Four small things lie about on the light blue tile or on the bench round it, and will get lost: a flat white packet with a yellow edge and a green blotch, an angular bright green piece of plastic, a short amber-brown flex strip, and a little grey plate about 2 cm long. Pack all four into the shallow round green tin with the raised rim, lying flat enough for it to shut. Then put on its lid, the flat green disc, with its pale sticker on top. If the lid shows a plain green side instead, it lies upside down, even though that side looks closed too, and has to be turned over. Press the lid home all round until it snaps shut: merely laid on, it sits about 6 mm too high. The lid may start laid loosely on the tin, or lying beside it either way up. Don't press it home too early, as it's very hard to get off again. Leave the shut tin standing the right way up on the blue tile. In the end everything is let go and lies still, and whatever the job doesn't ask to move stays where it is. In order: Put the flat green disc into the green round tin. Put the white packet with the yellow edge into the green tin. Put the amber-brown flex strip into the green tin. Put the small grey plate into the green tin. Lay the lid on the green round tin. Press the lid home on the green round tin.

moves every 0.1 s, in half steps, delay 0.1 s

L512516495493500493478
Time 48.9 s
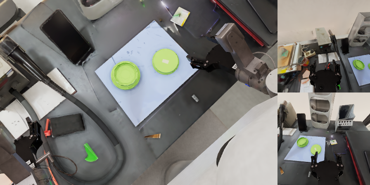C580 R537735326441560554568501574070e623646245 L429706268454557568583501556071e505655157

L526532491485500490479
L549554487473498479486
L566574483464498471500
L573578484461498468500
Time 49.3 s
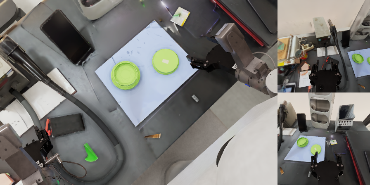C580 R537735326441560554568501574070e623646245 L436716264460572557582500557050e506657160

L574584483460496470500
L576584484460496470500
L577586483460496467500
L574584483458496468500e396528530
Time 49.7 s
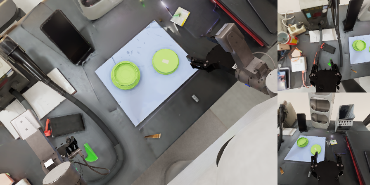C580 R537735326441560554568501574070e623646245 L451733259478592531580499559050e506662171

L571586480456498469500e367526532
L555588474454502473500e378524541
L549598469453502474500e403522558
L527576473464502484500e425514548
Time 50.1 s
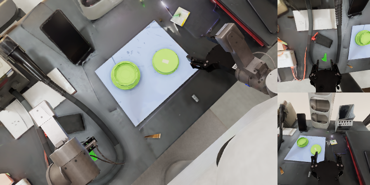C580 R537735326441560554568501574070e623646245 L463746258495599512578496562050e495666177

L501544487481502494500
L492514500
L497504500
hold
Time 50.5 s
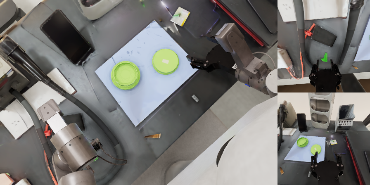C580 R537735326441560554568501574070e623646245 L465754255500600500579500562050e486668182

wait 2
L501506499500500500495
L501512499500500500495
L498514496e464494492
L498508496e455492490
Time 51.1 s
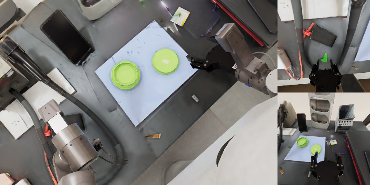C580 R537735326441560554568501574070e623646245 L466756255501600500578499562045e484667182

L493504493
L497506497
L499508499
L499506499e464492498
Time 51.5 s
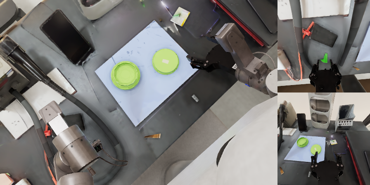C580 R537735326441560554568501574070e623646245 L465757254501600500579500562045e479667181

L497504500e457490497
L491504498
L496504499
L500504500
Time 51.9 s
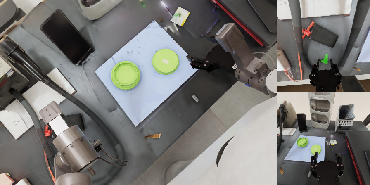C580 R537735326441560554568501574070e623646245 L465758254501600500579500562045e474665181

L497504500e473492500
L497504500e470492500
L493504499
L497504500
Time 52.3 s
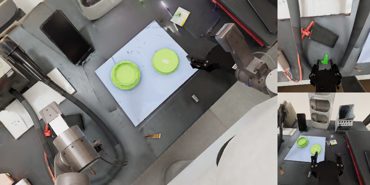C580 R537735326441560554568501574070e623646245 L465759254500600500579500562045e471665181

L499504501
L500500500
L500500500
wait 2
L500502500500500500488
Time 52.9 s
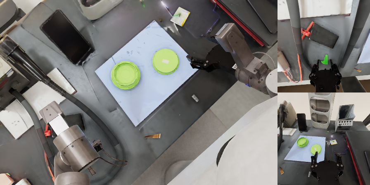C580 R537735326441560554568501574070e623646245 L465759254500600500579500562045e471665181

L500502500500500500488
L501502501500500500484
L501502501500500500490e482494502
L501502501500500500494e480494501
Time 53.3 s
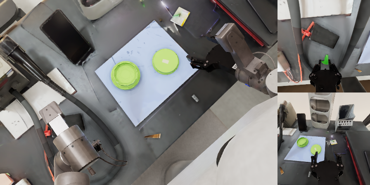C580 R537735326441560554568501574070e623646245 L465759255500600500579500562031e470664182

L499502499500502500495
L499500499500500500495
L499500499500498500495
L499502499500500500505
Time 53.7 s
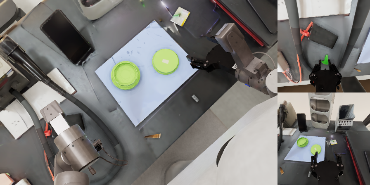C580 R537735326441560554568501574070e623646245 L465759255500600500579500561030e468664182

hold
L500480500500506500500
L500458503500514500500
L514444545501538501500
L526442579501556501500e456496565
L542458618503562500500e451496606
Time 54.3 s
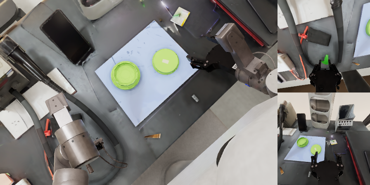C580 R537735326441560554568501574070e623646245 L468752258501600499589500546030e466663185

L536478628503562503500
L539488631501560501500
L537490630500560503500e436434671
L529488630502562507500
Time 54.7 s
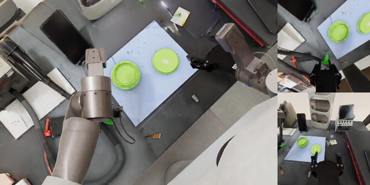C580 R537735326441560554568501574070e623646245 L480748286504600499600496499030e457657214

L520488631503562508500
L521494612500556506500e516404656
L513498600502550507500e537406640
L490506563502536510500
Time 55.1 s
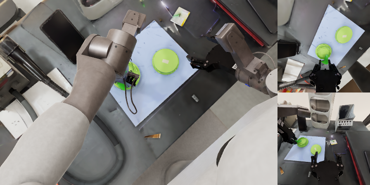C580 R537735326441560554568501574070e623646245 L489747308504600499591496460030e456643242

L480514525500520508500
L485514502500508506500
L493504502
L495500503
